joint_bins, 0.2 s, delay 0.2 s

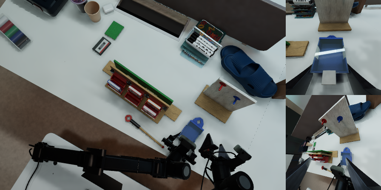R joints -15 71 67 -31 -35 23, 377 -294 262, 77 39 -50, -2 -77 -63, 87. L joints -69 155 130 -22 -49 -38, 357 -235 23, 85 -13 -51, -16 -99 0, 74. Camera 248 -73 1126, 17 10 -98, 48 -87 0

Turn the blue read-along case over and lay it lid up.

128 128 128 128 128 128 254 128 128 128 128 128 128 178
